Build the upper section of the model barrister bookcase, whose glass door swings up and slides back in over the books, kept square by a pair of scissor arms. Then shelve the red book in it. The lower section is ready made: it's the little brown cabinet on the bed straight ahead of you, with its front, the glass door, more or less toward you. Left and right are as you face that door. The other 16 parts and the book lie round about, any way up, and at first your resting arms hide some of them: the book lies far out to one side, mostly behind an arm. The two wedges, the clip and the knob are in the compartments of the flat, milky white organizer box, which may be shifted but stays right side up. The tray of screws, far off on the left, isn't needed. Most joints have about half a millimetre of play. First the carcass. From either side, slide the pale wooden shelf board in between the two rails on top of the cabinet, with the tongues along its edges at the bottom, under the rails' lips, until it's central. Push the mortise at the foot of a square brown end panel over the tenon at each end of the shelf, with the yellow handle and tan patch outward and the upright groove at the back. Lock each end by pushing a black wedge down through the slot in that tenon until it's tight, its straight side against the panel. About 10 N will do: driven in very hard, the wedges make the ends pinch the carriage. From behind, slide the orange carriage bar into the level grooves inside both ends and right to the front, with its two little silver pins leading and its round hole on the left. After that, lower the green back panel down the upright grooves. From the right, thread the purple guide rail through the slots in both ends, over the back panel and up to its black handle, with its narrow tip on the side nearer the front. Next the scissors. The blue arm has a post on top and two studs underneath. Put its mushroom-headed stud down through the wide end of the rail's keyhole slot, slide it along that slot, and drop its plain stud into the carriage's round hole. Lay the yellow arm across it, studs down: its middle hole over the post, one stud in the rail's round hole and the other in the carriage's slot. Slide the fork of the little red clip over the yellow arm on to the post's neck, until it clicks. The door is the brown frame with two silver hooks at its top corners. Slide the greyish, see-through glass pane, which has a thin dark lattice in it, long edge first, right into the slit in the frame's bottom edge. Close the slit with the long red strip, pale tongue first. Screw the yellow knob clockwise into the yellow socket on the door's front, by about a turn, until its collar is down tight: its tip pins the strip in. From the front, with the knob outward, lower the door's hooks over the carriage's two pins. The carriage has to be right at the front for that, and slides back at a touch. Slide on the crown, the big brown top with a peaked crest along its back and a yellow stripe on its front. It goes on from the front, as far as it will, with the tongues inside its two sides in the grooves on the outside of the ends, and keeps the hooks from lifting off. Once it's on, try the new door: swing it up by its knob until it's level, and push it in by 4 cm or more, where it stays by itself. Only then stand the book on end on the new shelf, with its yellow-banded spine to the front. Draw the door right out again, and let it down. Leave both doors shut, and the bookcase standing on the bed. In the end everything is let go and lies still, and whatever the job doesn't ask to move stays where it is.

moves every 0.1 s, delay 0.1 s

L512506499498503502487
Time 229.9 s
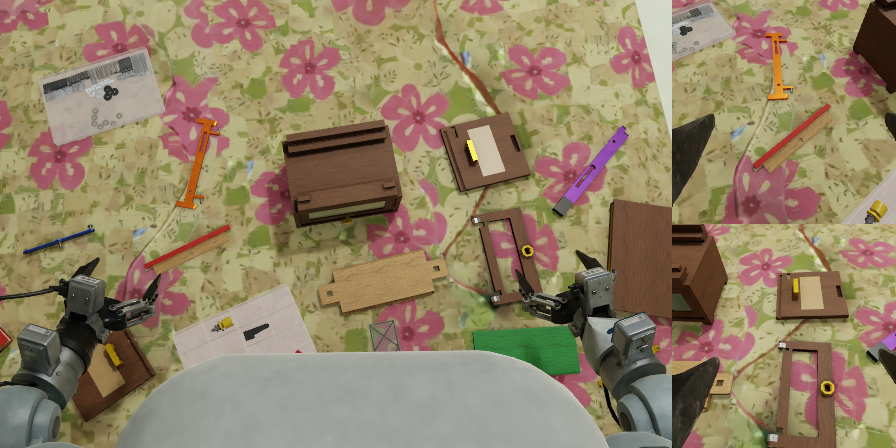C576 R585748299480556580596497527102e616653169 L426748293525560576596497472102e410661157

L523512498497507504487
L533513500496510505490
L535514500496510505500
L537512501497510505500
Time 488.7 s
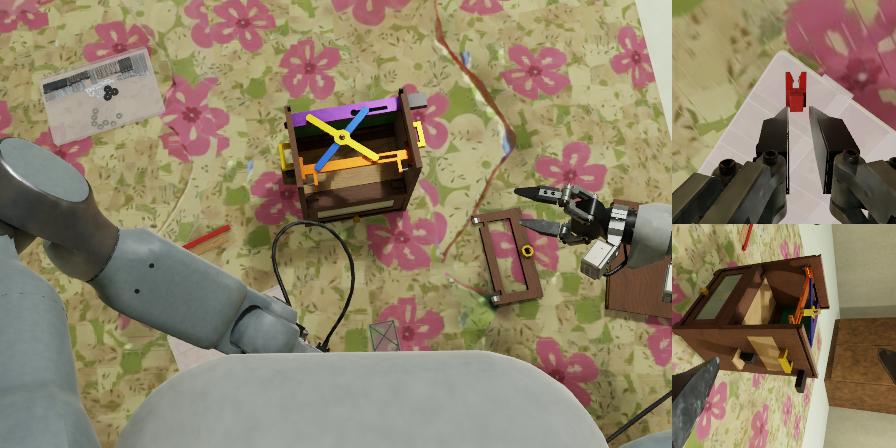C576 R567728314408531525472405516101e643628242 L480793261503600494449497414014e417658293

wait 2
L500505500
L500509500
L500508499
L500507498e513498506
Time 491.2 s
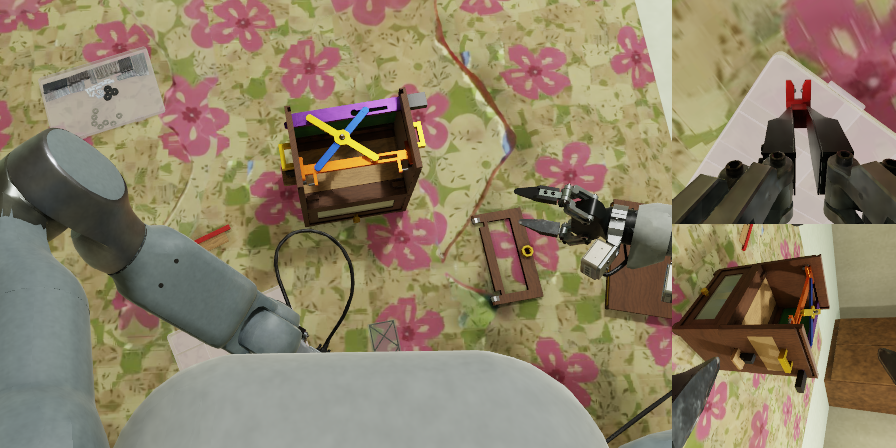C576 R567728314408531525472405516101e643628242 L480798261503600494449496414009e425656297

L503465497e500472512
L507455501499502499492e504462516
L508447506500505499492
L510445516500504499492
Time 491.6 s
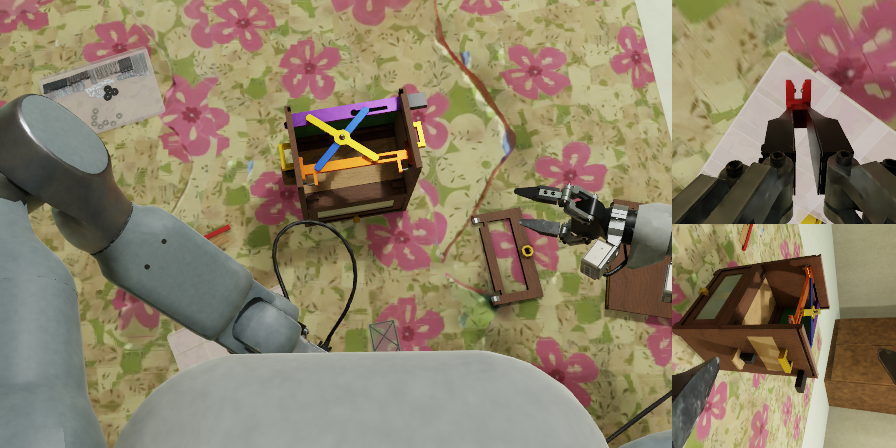C576 R567728314408531525472405516101e643628242 L481783261503600494448496415009e425644301

L512446520500503499492e510443514
L514450532501503499492e515438512
L512454537501505500492
L511459543501504500492
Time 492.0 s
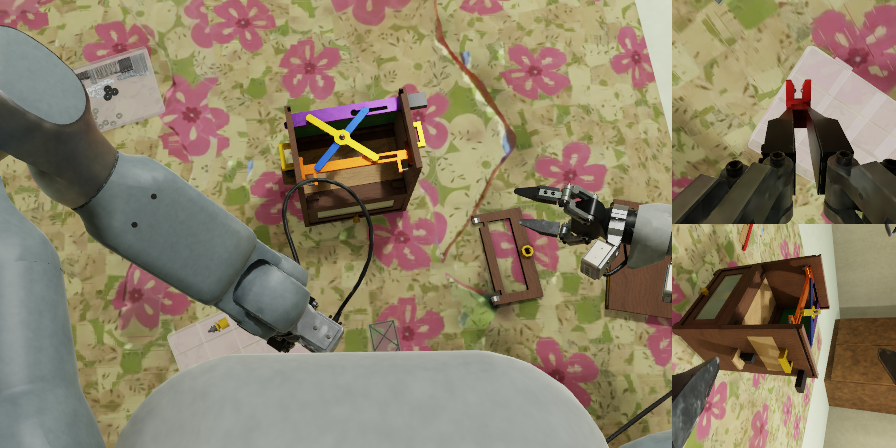C576 R567728314408531525472405516101e643628242 L484762271503600493444496417009e427623306

L513461546501503499492
L512465551502503500492
L512467554502503500492e508461495
L511474548
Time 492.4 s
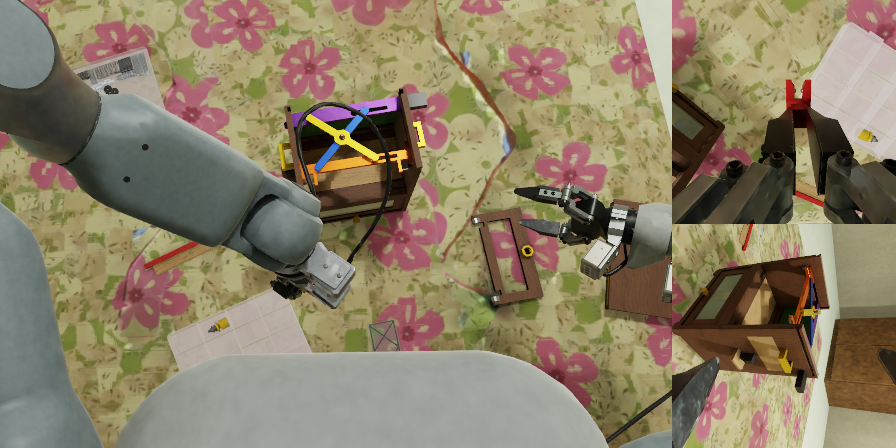C576 R567728314408531525472405516101e643628242 L488747288503600492440495420009e429605305

L508481543502502500492
L507484537
L505489525e495498498
L505490526501501500492e493503499
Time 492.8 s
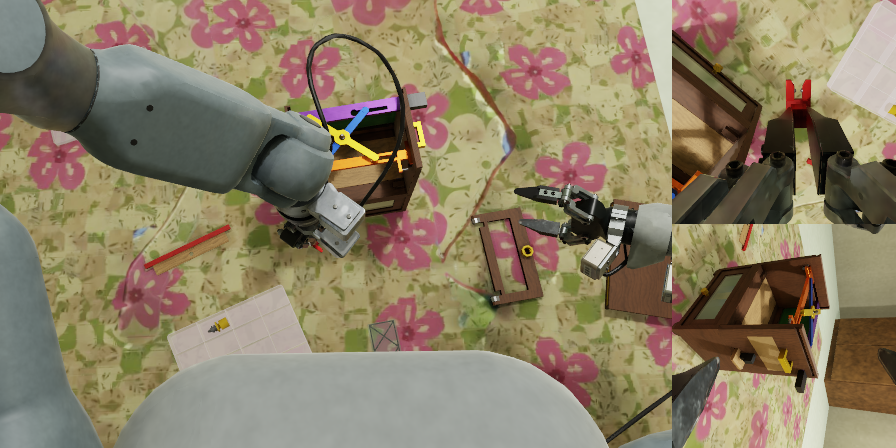C576 R567728314408531525472405516101e643628242 L490740304502600493438496421009e431597304

L506490528499502499492
L508488537
L504492527
L505493526501501500492e495509501
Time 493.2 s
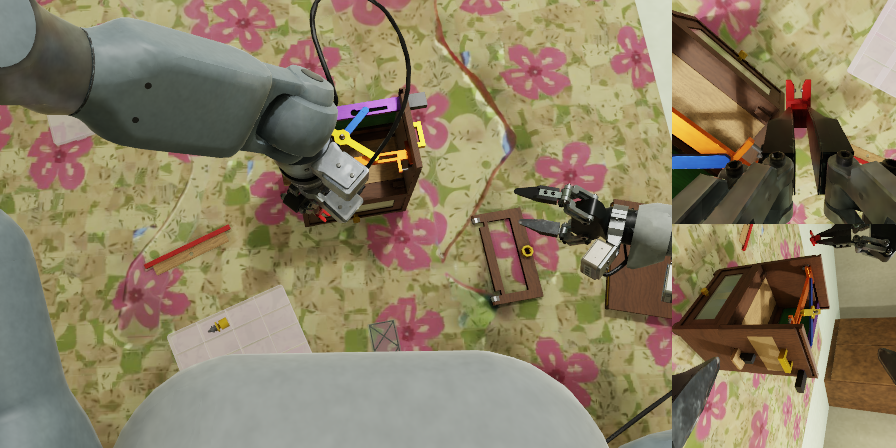C576 R567728314408531525472405516101e643628242 L491736315503600493437496423009e430597304

L505493530500503500492e495513502
L508492537
L505495525
L505497525501501500492
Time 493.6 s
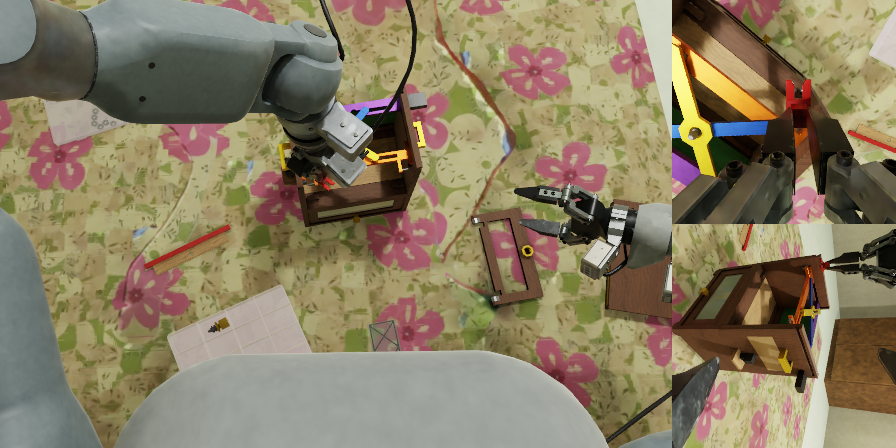C576 R567728314408531525472405516101e643628242 L493733327503600493435497424009e430600304

L505498530e502518504
L505498536501502500492e501522505
L506499525
L504503519
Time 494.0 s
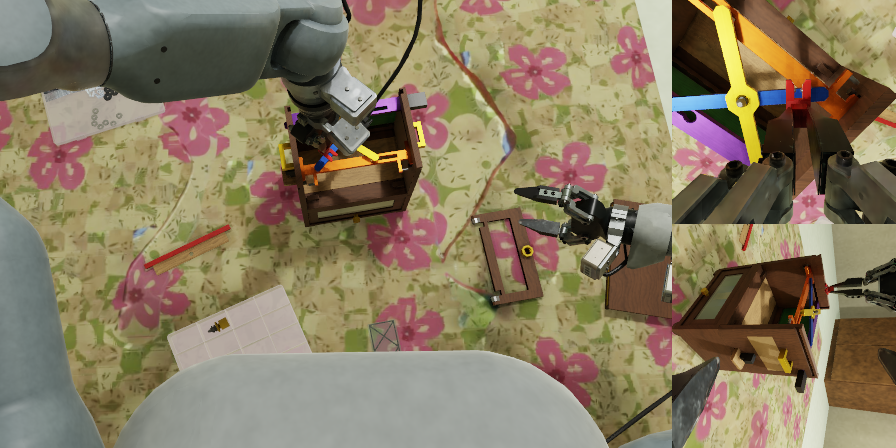C576 R567728314408531525472405516101e643628242 L493733338502600494433497426009e431605306

L504506516
L502507515500501500492e502520503
L501506513e499520502
L503505509
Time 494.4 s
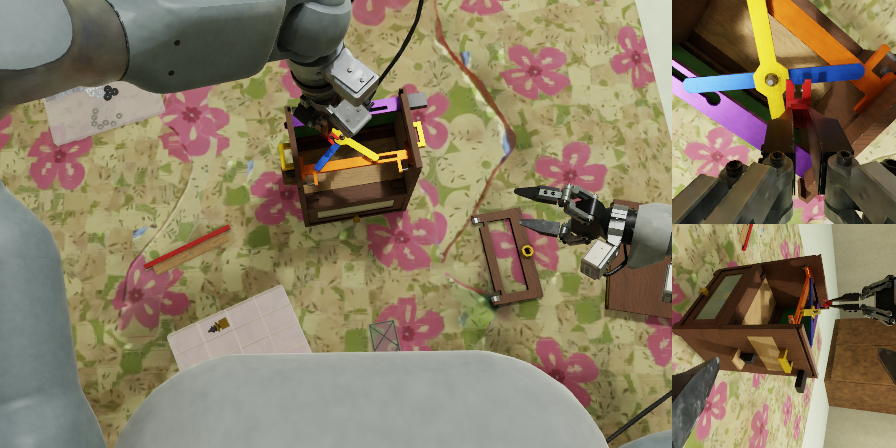C576 R567728314408531525472405516101e643628242 L494734345502600494432497427009e433609307

L502504508
L502503506499501500492
L502503505e500513501
L501503506e498515501
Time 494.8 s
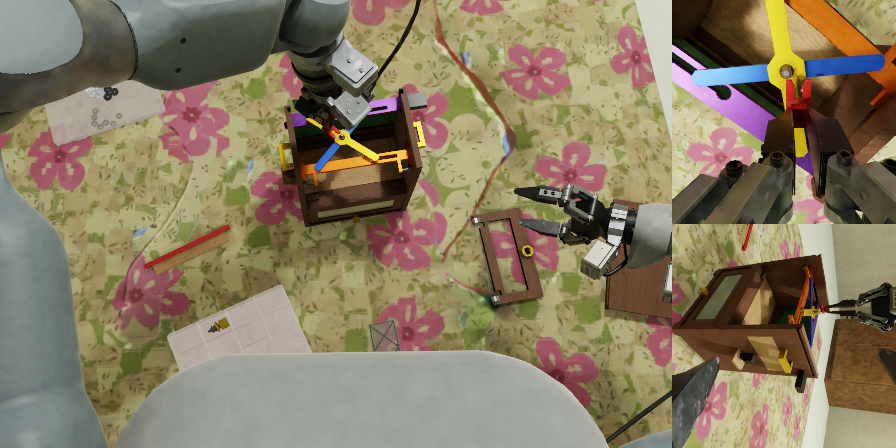C576 R567728314408531525472405516101e643628242 L494736348502600494431497427009e434613307

L502504504
L501502504
hold
L502500499
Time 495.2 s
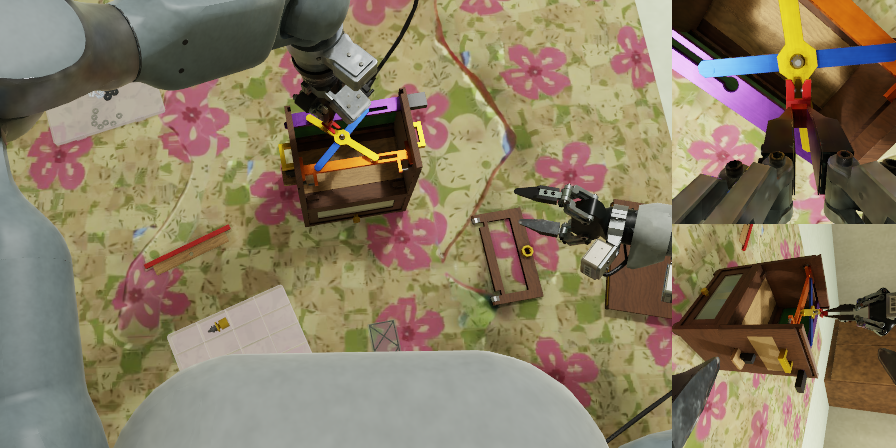C576 R567728314408531525472405516101e643628242 L494737351503600493432497427009e434616307

L501501498
L501501498
L501501498
L501500498
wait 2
L501503499
L501506498
L501506498
L500505500
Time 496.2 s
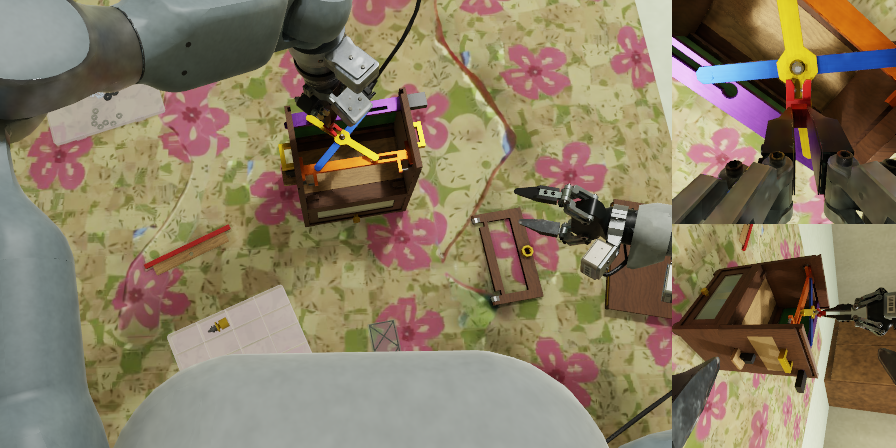C576 R567728314408531525472405516101e643628242 L495738350503600493431497427009e434617308

L500503500e496510499
L501503499e495511499
L503501497
L503501497
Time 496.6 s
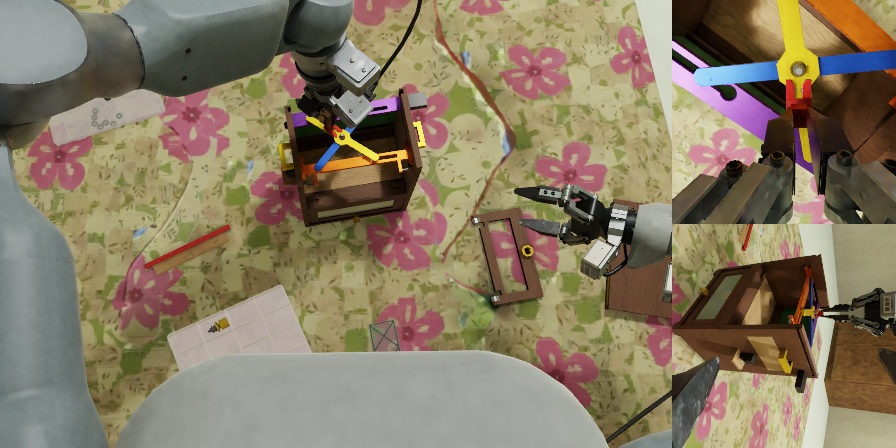C576 R567728314408531525472405516101e643628242 L495739350502600493431497427009e433620307

L502501497
L503501496
L504501495e497508499
L504500495e496509499
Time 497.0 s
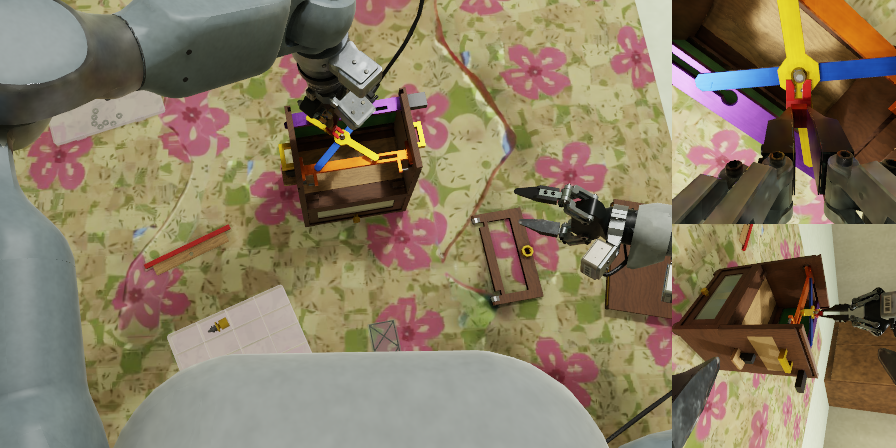C576 R567728314408531525472405516101e643628242 L496739349502600494431497427009e433620307

L504500494
L504500495
L504500496
L505500495
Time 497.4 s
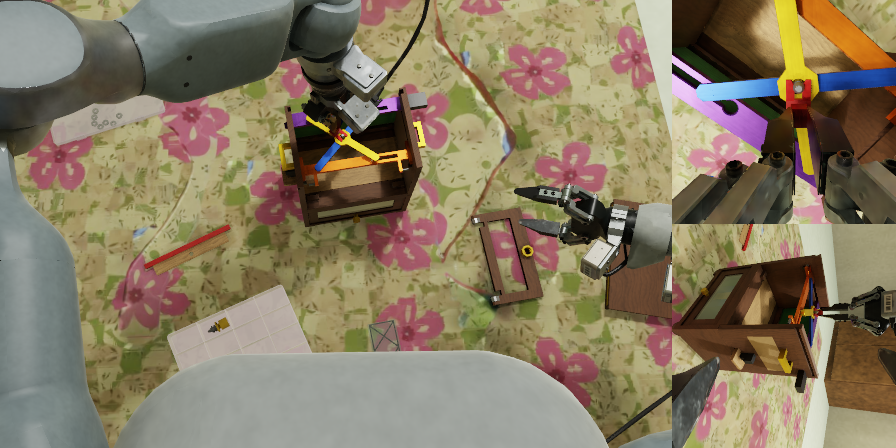C576 R567728314408531525472405516101e643628242 L497739348502600493432497427009e432622307

L504500495e498506499
L503500496e498506499
L501500498
hold
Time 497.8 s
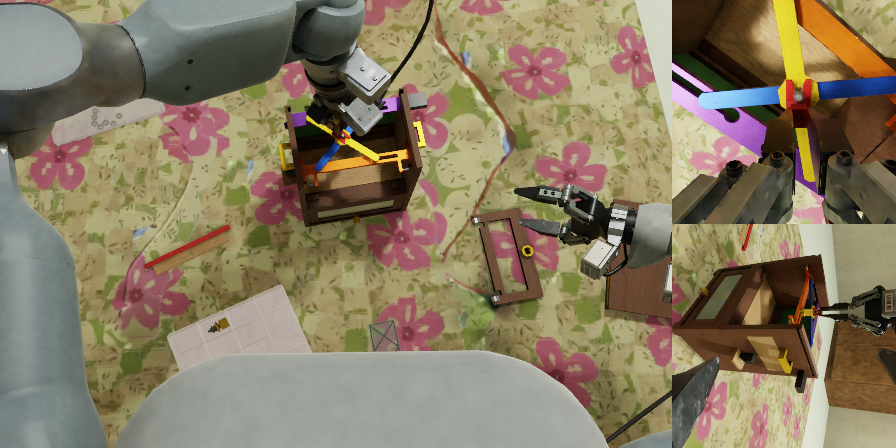C576 R567728314408531525472405516101e643628242 L498739347502600494431497427009e432623307

hold
L500501499500500500514
L500501499500500500508
L500500499500500500505
hold
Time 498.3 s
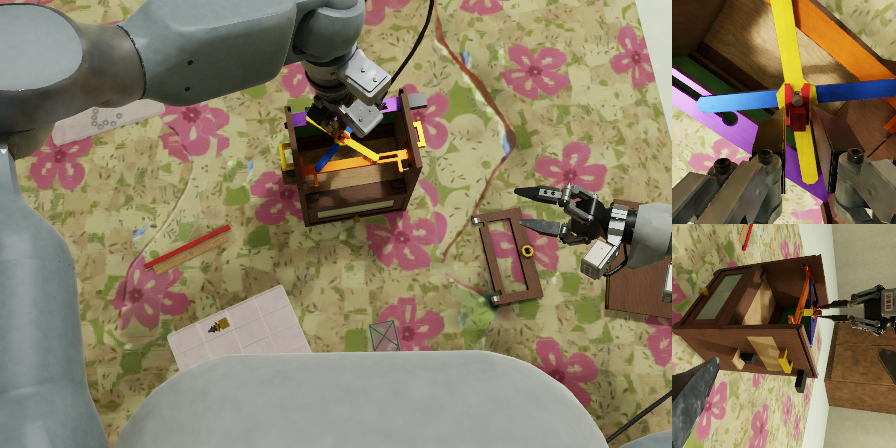C576 R567728314408531525472405516101e643628241 L499739346502600493431497427017e432623307

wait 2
R495507495500500495500 L499488502
R489514491501500491500 L498477503
R480516485502499489466 L497473501502503496508
R477520481501498486466 L496475497502505493508
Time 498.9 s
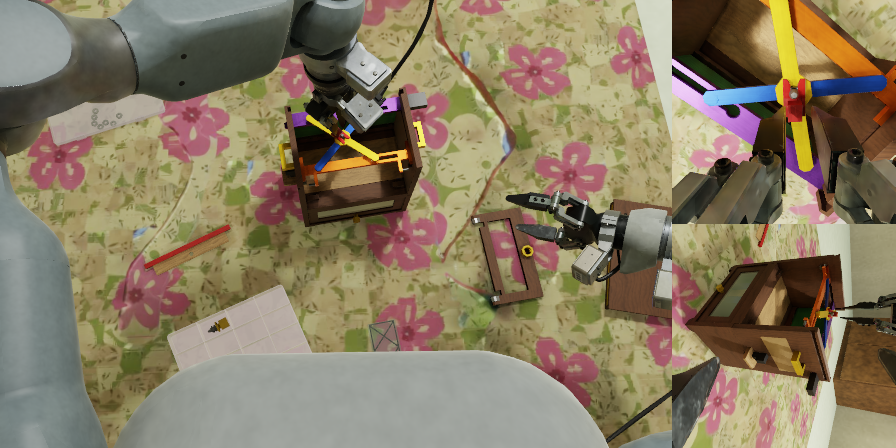C576 R565732312412540526463408515097e643627240 L498734346503600493431497428018e429621306

R480514484500498490475 L495483495501504494506e474498492
R480513485501497490493 L495487488502505492500e465502488
R481520483501497486500 L492490478502507488500
R480516483501497490500 L491493478502507490500
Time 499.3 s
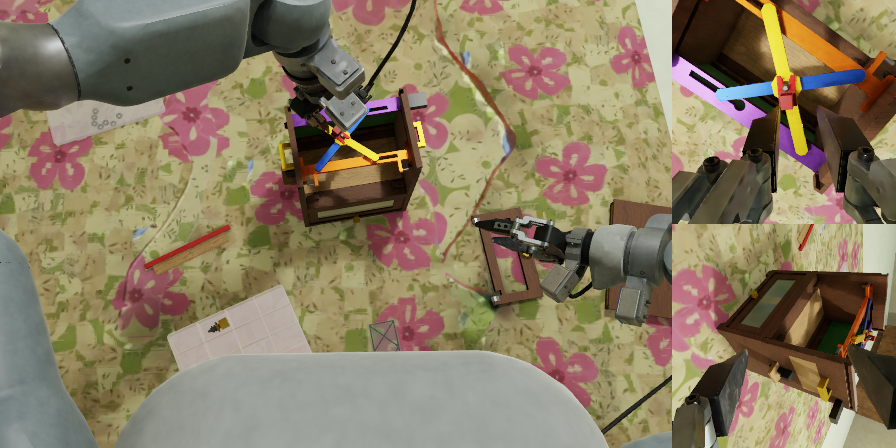C576 R559741306420555525446417512068e644626238 L496727344514599496426508433024e417619302

R479516482500496490500 L492494477503507490500
R480523480499496486500 L492494475503508488500
R478516482500496489500 L489496479502506490500
R478516481500496490500 L491499476503507490500
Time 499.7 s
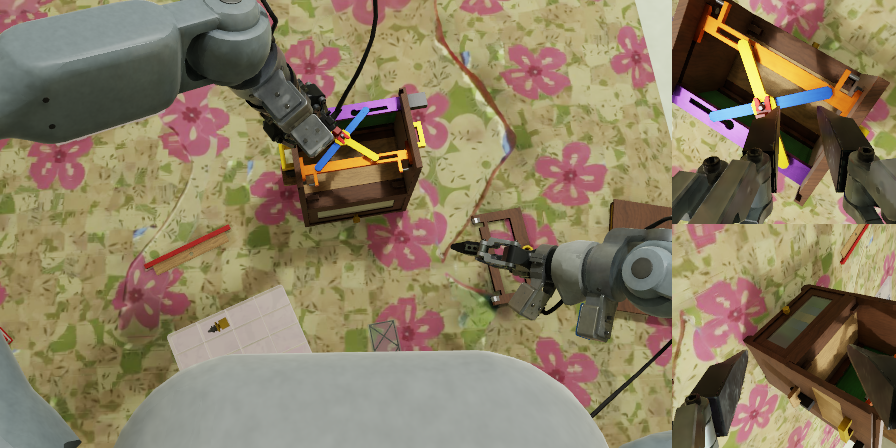C576 R552749299431569522431428508068e643627240 L492725336529596498423523441024e401619293

R480522480499495487500 L490500472503508488500
R480518481498495490500 L489501475502506490500
R480517482498495490500 L491502476502506491500e472512472
R482523481498495487500e491523521 L491501473504507488500e470514467
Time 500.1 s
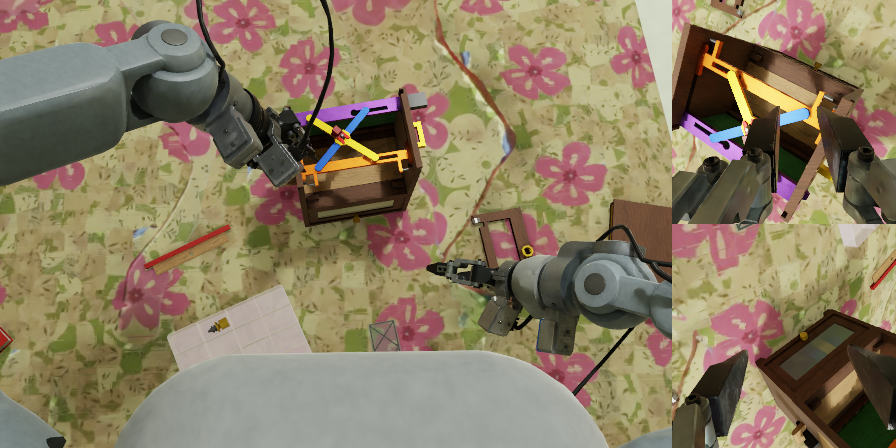C576 R546757293442580519419441504068e641632247 L488725327543590500422537450024e388621282

R480518481498495490500e491523518 L491502476503505490500
R480518483498495490500 L492502475502505490500
R481523482498494487500 L492501473504507488500
R481518484498495490500 L489504476503505491500
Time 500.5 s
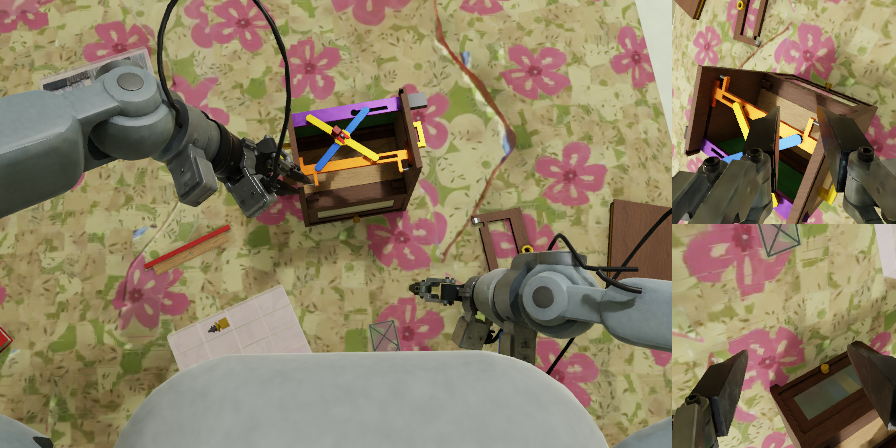C576 R539766287457589514410457499068e636641256 L485726319557582501425553460024e379625270

R483520482497495490500 L492504474502505490500
R484525482496494488500 L492503472504507488500
R485521484496494490500 L489506476503505491500
R488523486496494489500 L492505475503504491500
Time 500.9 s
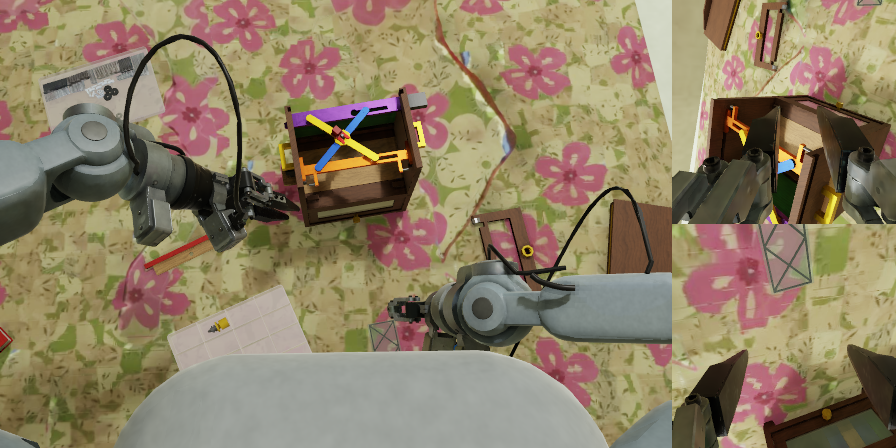C576 R532774280471595507405471492068e625652269 L482727309569572501431566471024e373627258

R488528485495494487500 L494504472504505488500
R487523487496494490500e469529516 L493506475502505490500
R493524490496495491500e471526511 L493508477502504491500
R495525492496495490500 L495507480504504491500
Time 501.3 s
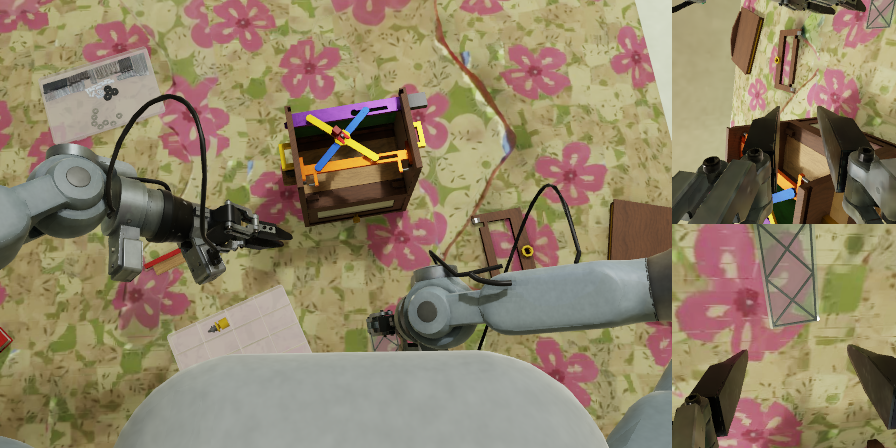C576 R527783275486599500402486485068e612663277 L481728300579561499440578481024e370629251

R494523494497495491500 L494508479502503493500
R497518495497497493500 L496506484501502494500
R501510496498499496500 L499507488502502494500
R502504499 L502508490502502495500
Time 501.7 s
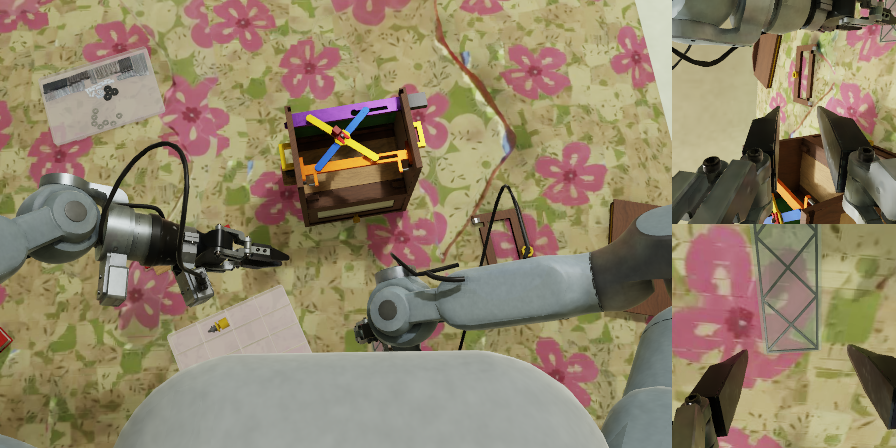C576 R525791273496600495402495480068e602670281 L481730294586552498449585488024e369631248

R503501499 L503508490501502496500
R502501499 L503506492501502497500
R502500499 L502506493501501497500
R502500499 L503505494502501497500
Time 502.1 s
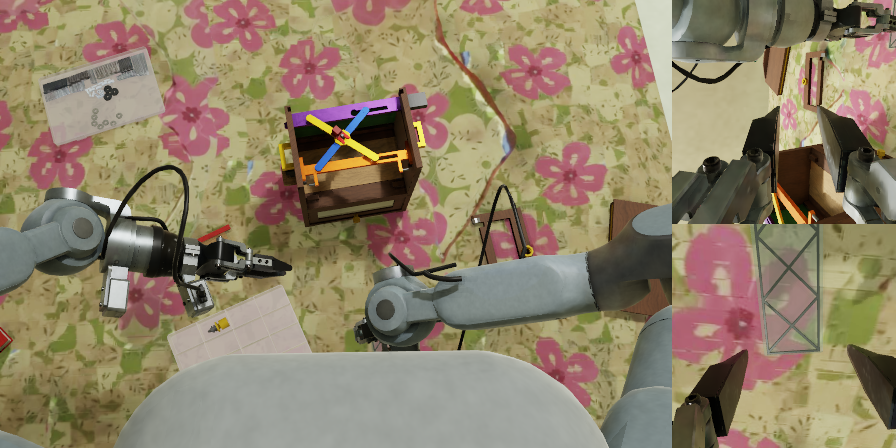C576 R525792273497600495402496480068e601670281 L482732291588547498453588491024e370633249

L502506493501502497500
L502504493501502497500e504501510
L501504496e503499508
L499503498
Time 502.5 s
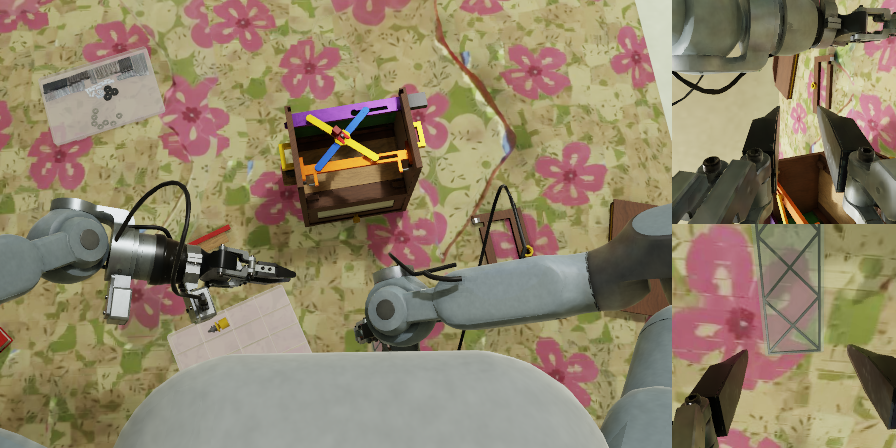C576 R525792273497600495402496480068e601670281 L484733289590543497457590494024e370634250

hold
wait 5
R500509500
R500516499
R500516500
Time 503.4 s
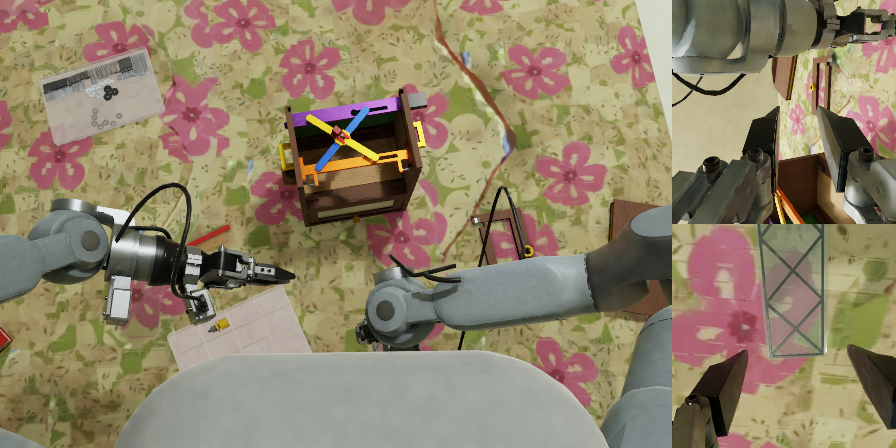C576 R525793272497600495402496480068e601671281 L483734289590543497457590494024e371634251

R499513501
R498511502
R498510501
R498509501
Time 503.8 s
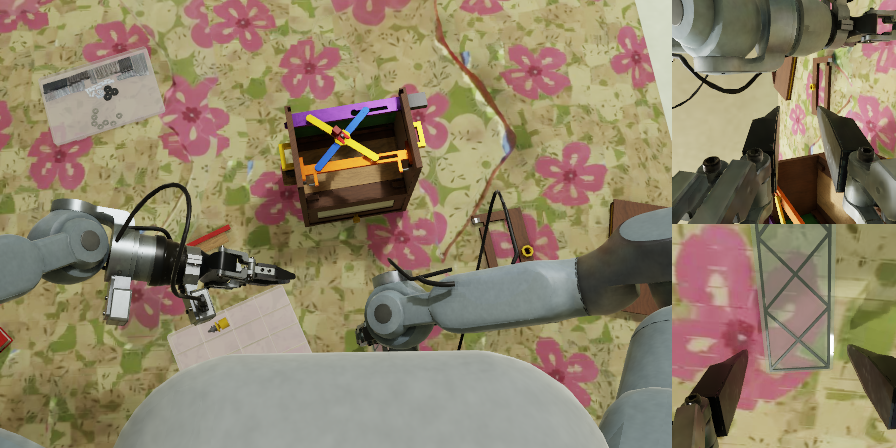C576 R526798272498600495402497480068e599673280 L483734289590543497457590494024e371634251

R498507501
R498507501
R498508502
R498507501
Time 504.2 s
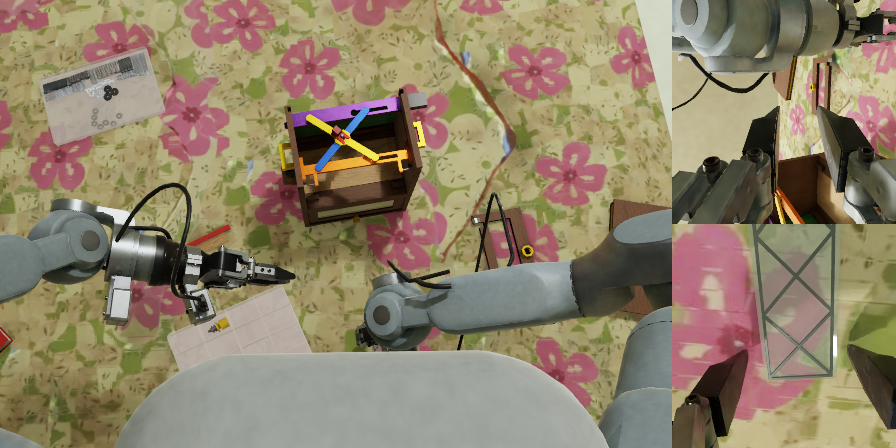C576 R526801272498600495402497480068e598674280 L483734289590543497457590494024e371634251

R499504502
R498502501
R498501502
R498501502
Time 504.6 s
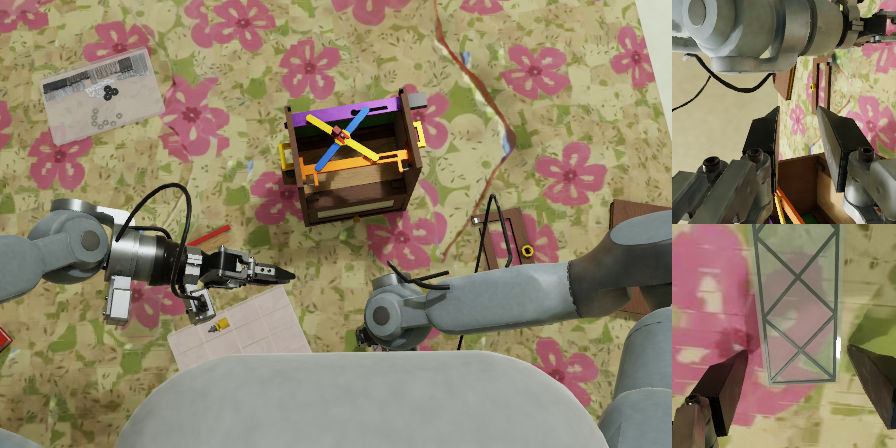C576 R526802272498600495402497480068e598675280 L483734289590543497457590494024e371634251

R498501502
R498501502
R498500501
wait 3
R499500500500500500494
R499500500500500500494
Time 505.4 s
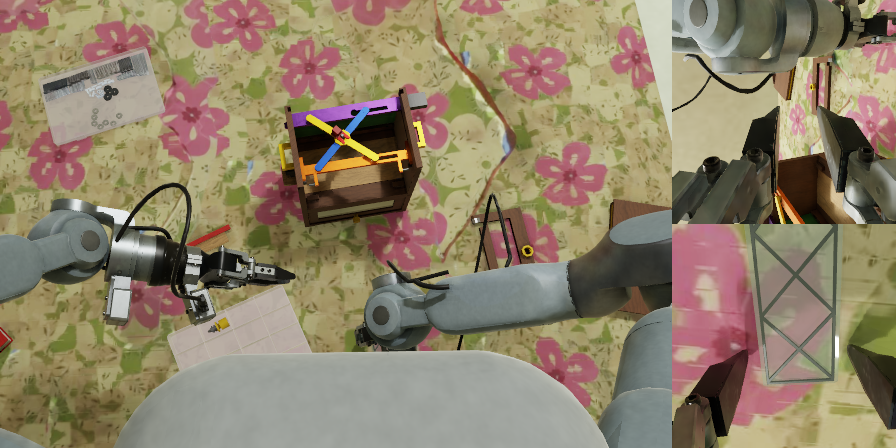C576 R525803272497600495402496480067e597675280 L483734289590543497457590494024e371634251

R500500500500500500489
R501500501500500500489
R501500501500500500489
R501500501500500500489
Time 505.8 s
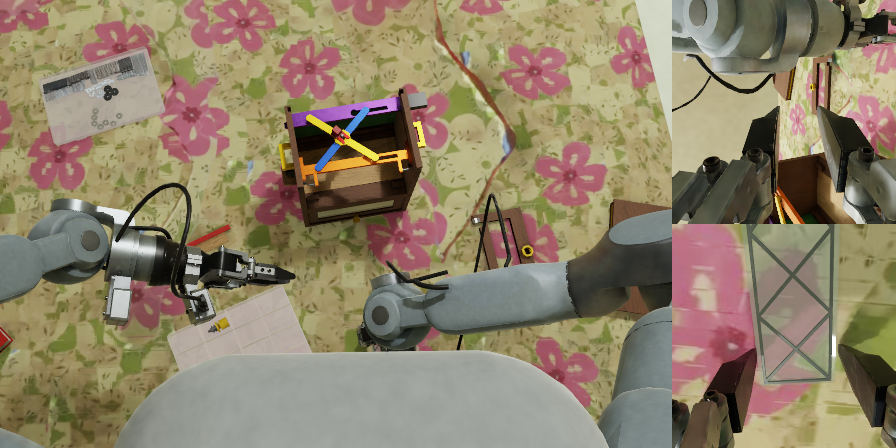C576 R525802272497600495402496480055e597675280 L483734289590543497457590494024e371634251

R501500500500500500489
R501500500500500500494
R501500500500500500494
R501491500500500500494 L512505499
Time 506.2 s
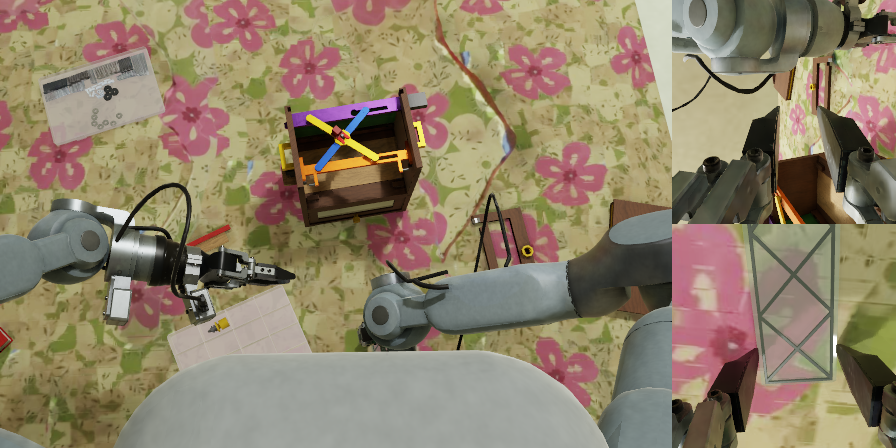C576 R525802272497600495402496480054e598675280 L483734289590543497457590494024e371634252

R501481500500500500504 L523510498
R499471503500501502500 L518507495
R497466506500502504500 L505502497
R497463512500503505500
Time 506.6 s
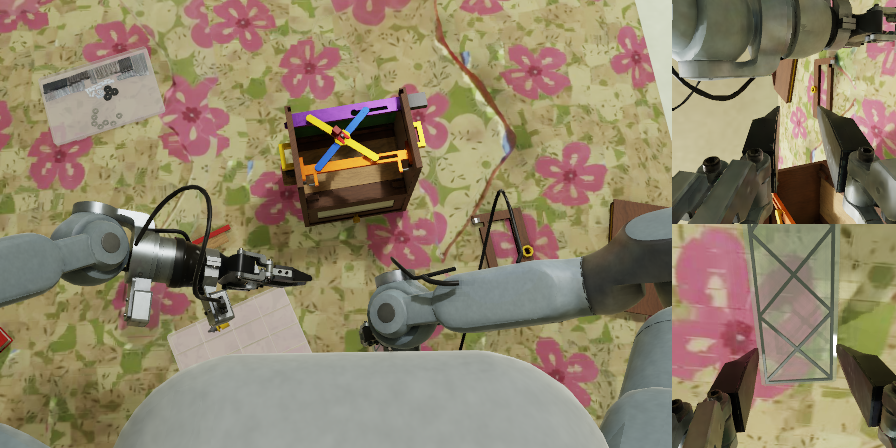C576 R525795272495600494402494481054e601671280 L489736288590543497457590495024e373637255

R496463514499504506500
R496466516500503506500
R494467517500503506500e519485493
R492466516499503506500e518486492
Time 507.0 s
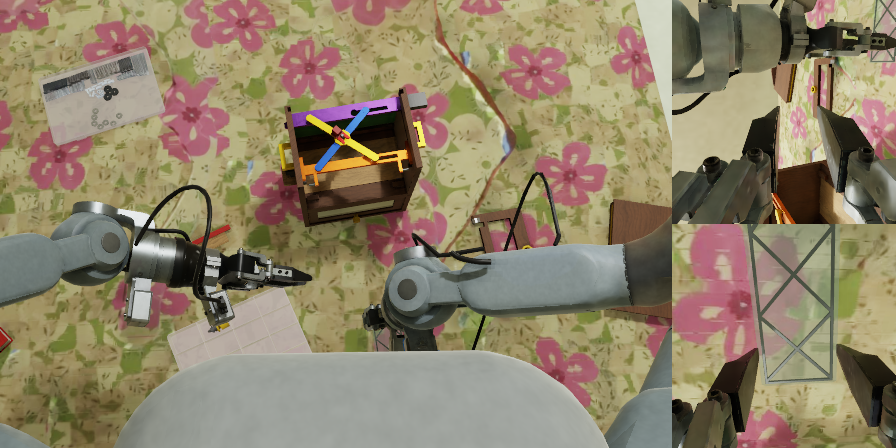C576 R525782276488599493402487485054e610663280 L489736289590543497457590495024e373637255

R493467518499504506500
R494467519499503506500
R493467520499503506500 Le502497506
R492468520500503506500 Le502496506
